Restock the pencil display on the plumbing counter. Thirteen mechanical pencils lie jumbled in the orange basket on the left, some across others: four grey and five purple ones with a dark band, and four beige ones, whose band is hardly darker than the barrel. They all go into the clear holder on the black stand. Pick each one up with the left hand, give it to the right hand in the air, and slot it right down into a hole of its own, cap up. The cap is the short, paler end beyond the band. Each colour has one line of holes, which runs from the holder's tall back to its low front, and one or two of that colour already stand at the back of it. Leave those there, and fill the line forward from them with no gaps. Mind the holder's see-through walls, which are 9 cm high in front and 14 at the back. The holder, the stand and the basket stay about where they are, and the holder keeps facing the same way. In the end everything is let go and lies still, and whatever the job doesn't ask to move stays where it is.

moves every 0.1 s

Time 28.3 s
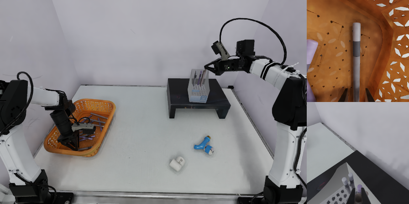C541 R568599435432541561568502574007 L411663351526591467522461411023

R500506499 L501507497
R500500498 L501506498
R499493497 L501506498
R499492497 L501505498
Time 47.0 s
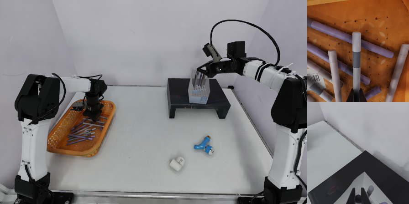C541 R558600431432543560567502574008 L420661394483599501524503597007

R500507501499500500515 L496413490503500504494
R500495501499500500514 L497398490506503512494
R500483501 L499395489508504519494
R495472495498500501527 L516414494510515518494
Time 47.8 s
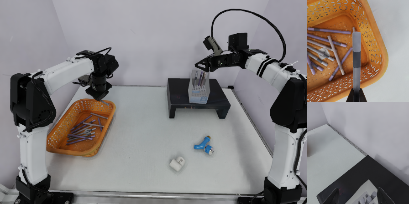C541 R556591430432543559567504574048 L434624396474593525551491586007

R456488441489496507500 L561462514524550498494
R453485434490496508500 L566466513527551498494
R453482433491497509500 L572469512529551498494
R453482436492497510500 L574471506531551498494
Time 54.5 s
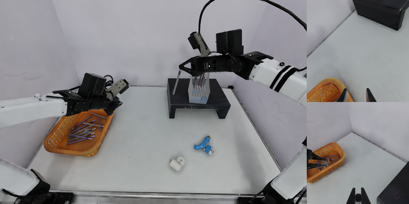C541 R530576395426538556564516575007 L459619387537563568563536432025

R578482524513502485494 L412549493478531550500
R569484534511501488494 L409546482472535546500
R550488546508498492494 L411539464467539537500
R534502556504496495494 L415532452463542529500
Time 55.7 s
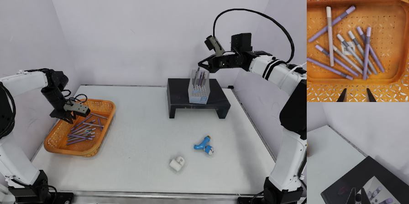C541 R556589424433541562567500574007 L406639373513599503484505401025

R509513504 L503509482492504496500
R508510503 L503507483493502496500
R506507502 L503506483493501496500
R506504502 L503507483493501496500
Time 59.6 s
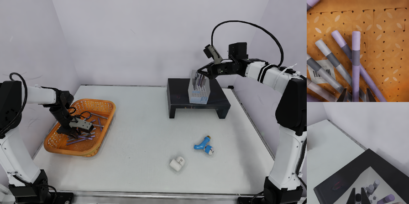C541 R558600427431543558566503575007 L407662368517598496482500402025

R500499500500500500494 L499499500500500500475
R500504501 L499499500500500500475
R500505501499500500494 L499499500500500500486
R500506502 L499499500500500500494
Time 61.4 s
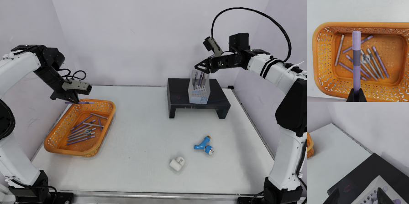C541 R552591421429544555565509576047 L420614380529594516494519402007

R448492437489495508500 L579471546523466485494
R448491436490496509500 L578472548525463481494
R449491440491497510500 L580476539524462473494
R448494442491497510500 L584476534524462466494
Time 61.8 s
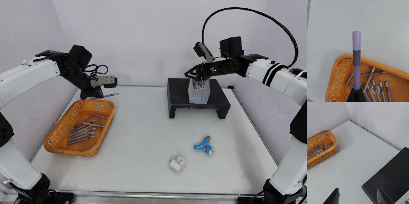C541 R538590404424546546560520578047 L443612386531588536517532407007

R448494444491497510500 L585477521522464457495
R449494445491498510500 L586473512520466450494
R451493450491499510500 L582468502517469444495
R453493454492499510500 L579462497515472439494
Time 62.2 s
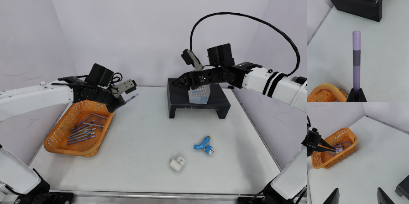C541 R521591384418545536553534578047 L471618382546570555552529420007

R455494468494500509500 L569460493513476439494
R456496479495501508500 L561457491511479441494
R458498494496502506500 L545453497510483449494
R458502506497502505500 L534450501510486455494
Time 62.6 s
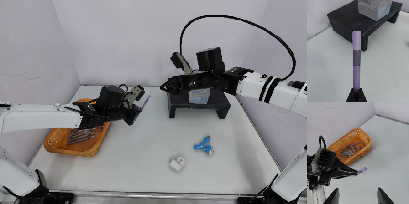C541 R508590376415542532550541576047 L489618374561546565570507429007

R458505517498502503500 L520455508508489467494
R459504522500502503500 L509465510507491476494
R465500519501501503500 L504473510505494484494
R470496515502500503500 L502480508504495488494
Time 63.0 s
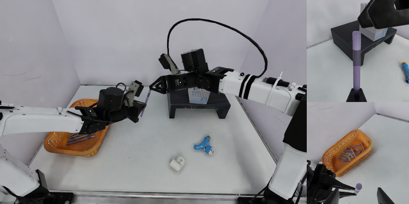C541 R498594382416543532551544574047 L492612375563533570575497434007

R479494508502500503500 L502484507503496491494
R485493503502500503500 L502486506503497492494
R490495499 L502487505503498493494
R490495498 L501489504503499494494
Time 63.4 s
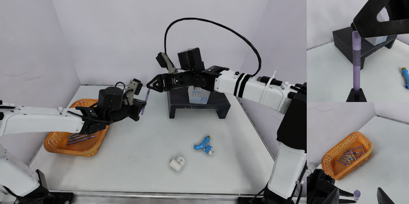C541 R496593384416543533551544574047 L492610376563530572576494436007

R490495499502499502485 L501491502503499496494
R490495499502499502485 L501495501
R491495499502499502489 L501498500
R494498500
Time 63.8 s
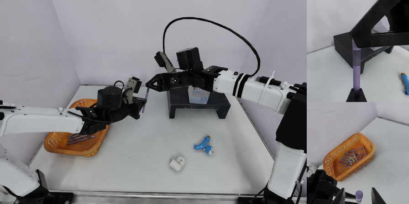C541 R494592383415541533550543575033 L492607377563525573577493436007

R498500501 L500502499
L500503499
L500503499
L500502500
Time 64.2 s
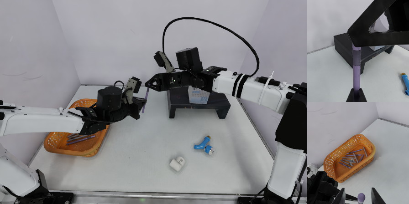C541 R494592383414540533549543576032 L492608377563526573577493437007

L500502500
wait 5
R501501500500500499468
R501502500500500499468
R501502500500500499483
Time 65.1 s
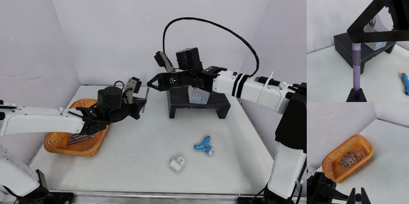C541 R494592384415540534551543575007 L492608377563525573577493437007

R499500497500499500494
R499500498500499500494
R499500498500499500494
R499500498
R499500498
R499500498 L500501499499501501520
R499500498 L500501499499501501520
R499500498 L500501499499501500518
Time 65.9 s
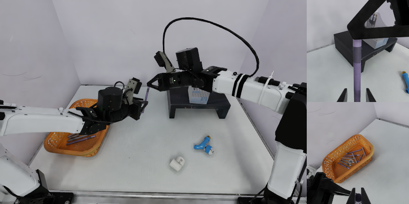C541 R494592384415540534550543575007 L492609377562528573577493437025

L501497499
L501495500
L502495500
L493489491
L485484481
R516495503503501498494 L474487484501502506500
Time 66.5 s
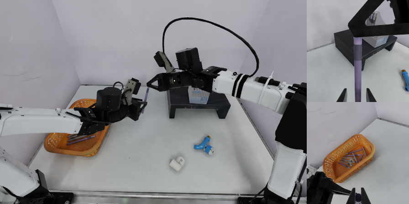C541 R494592384415540534550543575007 L490608375563528573577493436025

R532490506506502496494 L466492490501502514500
R559481510510505494494 L464510510500504527500
R583470513514507492494 L462532528499505539500
R599458515518508491494 L456542540497509548500
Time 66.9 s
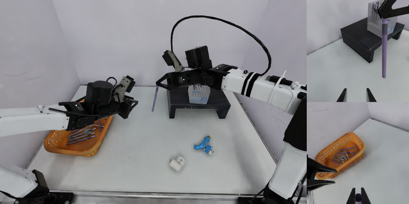C541 R503592386418543537554537576007 L481607376559537572576507435025

R602452513521508490494 L454547542495514552500
R597460509520506489494 L446551534490520553500
R593472507517505487494 L438551526486524552500
R587483515514504487494 L428548515480530548500
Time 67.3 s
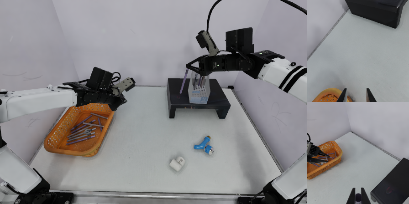C541 R537574394426538556564513576007 L464621393539568562555537425025

R582488521512504488494 L422546506476534544500
R565491536509501491494 L418540492471539535500
R549491549507499494494 L416536480466541528500
R530504557504497496494 L427527468466540518500
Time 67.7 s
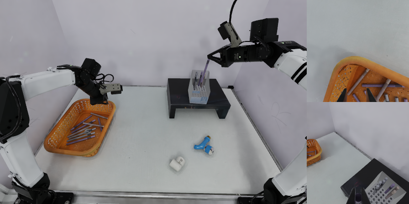C541 R558569407432536564568499573007 L438631399524591535518531407025

R521523558499497498494 L439518461468537510500
R514536548497498499494 L454518457471532503500
R511534542 L464518459474528499500
R509528535 L477522466480520497500
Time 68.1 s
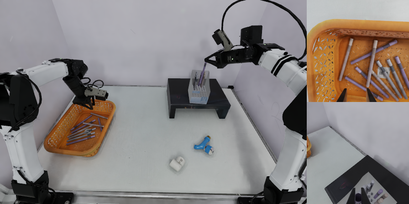C541 R561583423432542560567502574007 L422637394522597507491509401025

R509520533504499501494 L487524473485514497500
R511513525505500501494 L496516479490508497500
R513509518505500501494 L500510482492505497500
R513505511505500501494 L500507484492502497500
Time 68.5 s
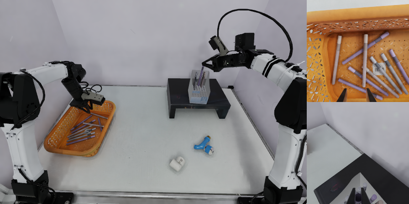C541 R562590429431541560566501575007 L420640392523597501482506402025

R512506507504500501494 L500506486492501497500
R511510505 L500506485492500497500
R510512504 L500506486492500497500
R510508503 L499505487493499498500
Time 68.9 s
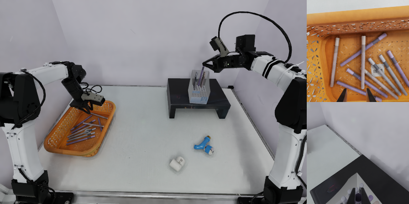C541 R563591430431539560566500575007 L421641391524597499481504402025

R509506503 L498504489494499499500
R509506503 L499503492496499499500
R509506502 L500501496
R509506502
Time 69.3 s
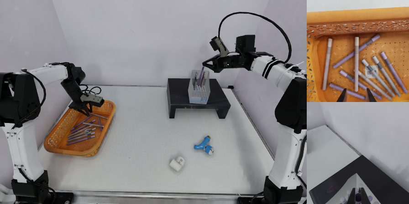C541 R563591430431539561566499576007 L420642388525597494482499402025

R509506502
R508505502
R505503501
R501502500
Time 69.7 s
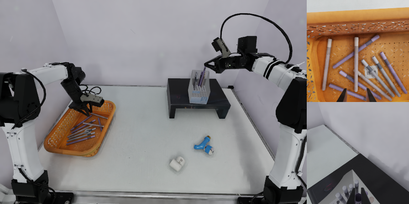C541 R566592431431539561567500575007 L420642388526597494482499402025

R499502500
hold
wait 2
R499505501 L500516501
R500509503498500500494 L500532501
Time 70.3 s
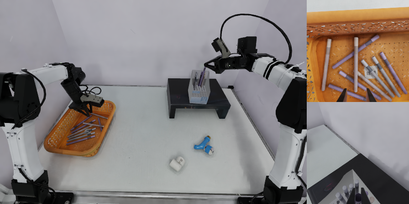C541 R566593431431539561566500575007 L420643387525596493482498402025

R500513504 L500542501501501500500
R500515504496500500494 L501542505
R500513504497500500494 L502533510505501500500
R500511503 L502525512506501500500
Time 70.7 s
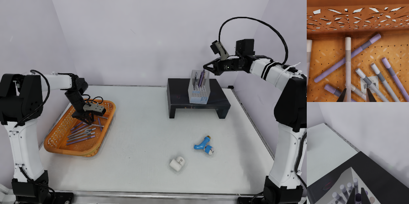C541 R565596432431540560566501575007 L420656385525596490482495402025

R500509502 L502519512506501500500
R500509501 L502517510505501500500
R501507503 L502515508504501500500
R501504505 L501512506503501500500
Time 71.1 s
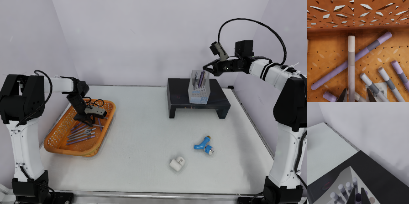C541 R565598433431540560566502575007 L420661386525596492482497402025

R501503505 L502508506503501500500
R501500504 L502504505503501500500
R501494503 L501502504
R501489501 L501501504
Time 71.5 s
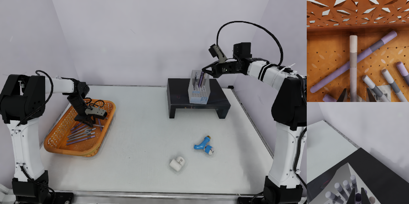C541 R565601433431542559566504575007 L420662387525596493482498402025

R501489501 L501501503
R501490501 L502501503
R501494500 L501501503
R501497500 L501500502
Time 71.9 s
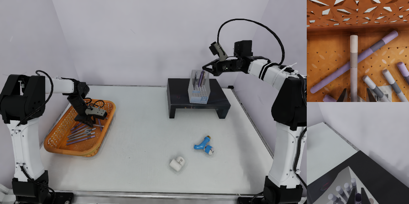C541 R565598434431540560566502575007 L420662387526596494482499402025

hold
hold
hold
hold
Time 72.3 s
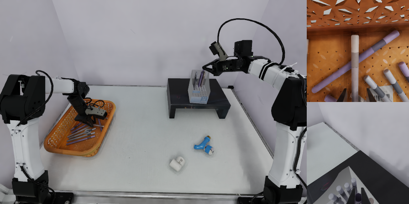C541 R565598434431541560566502575007 L420662387526597494481499402025

hold
hold
hold
R500504501499500500494 L500500500500500501475
R500507502 L500500500500500501475
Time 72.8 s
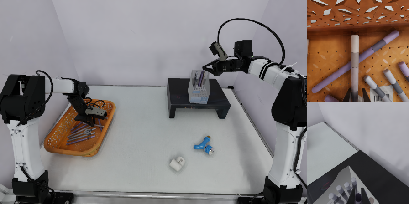C541 R565599434431541559566503575007 L420662387526597494481499402015

R500509503 L500500500500500501486
R500511503498500500494 L499500500500500501494
R499510503 L499499500500500500494
R500509502 L499498501500500500494
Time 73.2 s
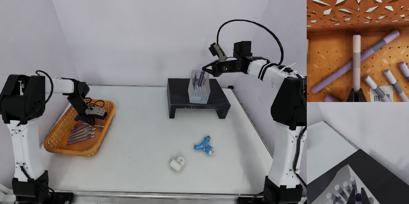C541 R565600434431542559566504575007 L420662387526597494481499402007

R500506502 L498481500
R499504501 L498465499
R500503501500500500516 L496436496501500499494
R499504501500500500516 L495410495503499497494
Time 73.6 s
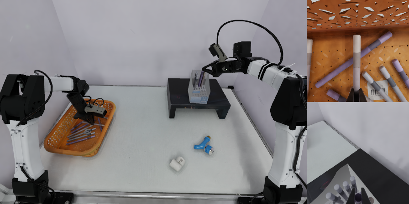C541 R565601434431542559566504575008 L420659387525596492481497402007

R499490501500500500514 L496392494506498491494
R499476501 L496386492507496485494
R493465493498499501526 L506397494507493482494
R486461483497499502526 L518409496507490482494
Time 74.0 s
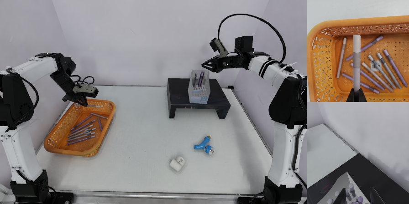C541 R565593435431540560566502575038 L419626391534594505485511402007

R472476466492498503517 L542430508510485487494
R462487452489497505500 L561444519514479492494
R446488436488496506500 L581456524518472491494
R439484427489495507500 L591461531524467488494
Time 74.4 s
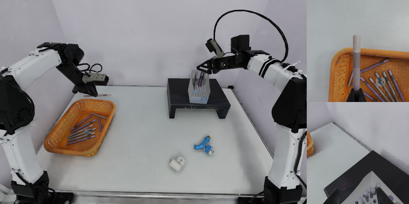C541 R555593424427545552563513577047 L438614393539590518498521402007

R439480426491496508500 L589467528526461479494
R441482429492497509500 L585469526527457471494
R442487432492499510500 L582470516525457460494
R442491434491499510500 L579465509524459451494
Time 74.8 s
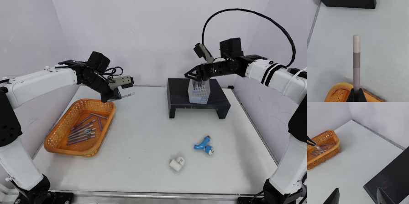C541 R536592401421545542556526579047 L465617390544579543531532410007

R443491436491500510500 L571462498521463443494
R444489439492500510500 L566455490519467437494
R447489448493501509500 L555450487516472436494
R449489456493501509500 L547446485514476437494
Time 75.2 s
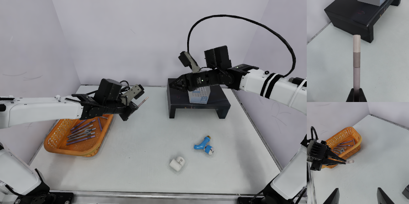C541 R517592382416544533550537578047 L484622379558555560562519424007

R452492476495503507500 L535444490512480444494
R455495490496504506500 L524442495511483452494
R458499508498504504500 L512443505511487463494
R457501521499504504500 L503451510509490473494
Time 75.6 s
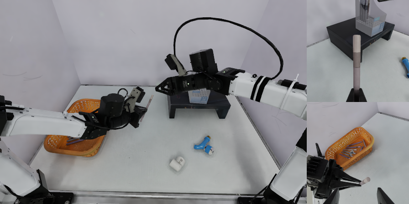C541 R503593378415543530549543576047 L493617374565531569573500431007

R463499524501504503500 L498461511507492481494
R469496519502503503500 L497470508506494487494
R480491510503502503500 L497475507505495490494
R488487503503502503500 L497477506505496491494
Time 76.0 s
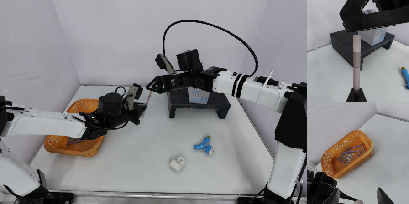C541 R496595384415543531550544575047 L493613375565525572575495434007

R493488499503502503500 L498479505504496492494
R494489498503501503500 L498483503504498494494
R494489498503501503485 L498487502503498496494
R494489498503501503485 L499491500502500498494
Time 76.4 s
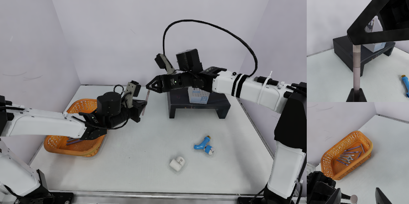C541 R495595384416543532551543575038 L493609376564519574576493436007

R495490498502500503489 L499494500
R497491498 L500497499
R499493500
R501495500 L500502500
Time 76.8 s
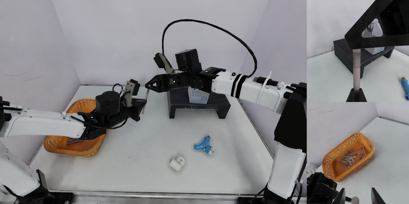C541 R494594384415541533550544575032 L492607376564517575576493436007

R501495500 L500502500
R501497500 L501502500
R501497499 L500502500
R501497500 L500502500
R501498500 L500502500
R501498499 L500502500
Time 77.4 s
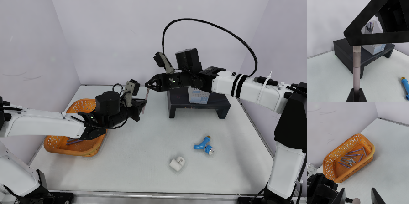C541 R494593384415540533549544575032 L492607376564517575576493436007

L500502500
L500502500
L500502500
L500502500
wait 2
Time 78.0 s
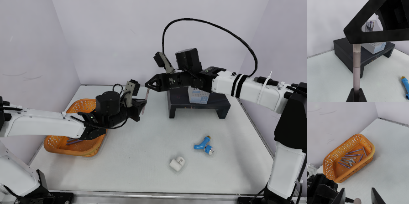C541 R494593384415540533549544575032 L492608376564518575576493436007

hold
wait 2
R501502497
R502504495
R502505495
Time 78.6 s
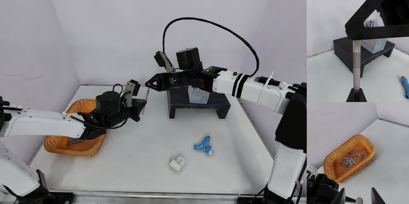C541 R494592384414540533549543575032 L492608376564518574576493436007

R501507496
R499508498
R498509499
R498509499
